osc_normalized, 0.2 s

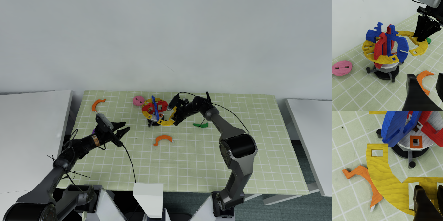R 383 -79 122, 23 45 -86, 89 -46 0, 17. L 265 146 212, 65 -68 -35, -73 -69 -1, 26. Camera -128 -32 944, 55 0 -83, 3 -100 2

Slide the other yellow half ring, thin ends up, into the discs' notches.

[0.013, 0.025, 0.002, 0.000, 0.000, 0.000, 1.00, 0.000, 0.000, 0.000, 0.000, 0.000, 0.000, 0.50]
